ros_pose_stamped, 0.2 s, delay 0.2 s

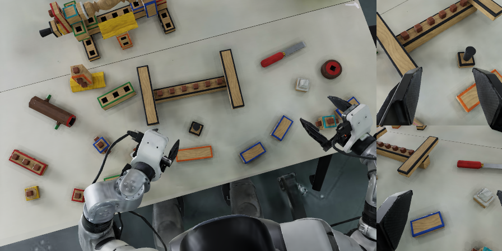R 230 -290 134, 82 40 -42, 41 -91 -6, 82. L 251 59 114, 61 -52 -60, -64 -77 3, 51. Camera 146 32 834, 16 -4 -99, -22 -98 0
right_pose: {position: {x: 0.2301, y: -0.2902, z: 0.1336}, orientation: {x: -0.827, y: -0.163, z: -0.521, w: 0.136}}
right_gripper: {position: 0.0818}
left_pose: {position: {x: 0.2507, y: 0.0588, z: 0.1140}, orientation: {x: 0.844, y: -0.297, z: 0.416, w: 0.162}}
left_gripper: {position: 0.0512}

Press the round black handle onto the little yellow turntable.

left_pose: {position: {x: 0.2305, y: 0.0169, z: 0.0831}, orientation: {x: 0.876, y: -0.276, z: 0.376, w: 0.126}}
left_gripper: {position: 0.0508}
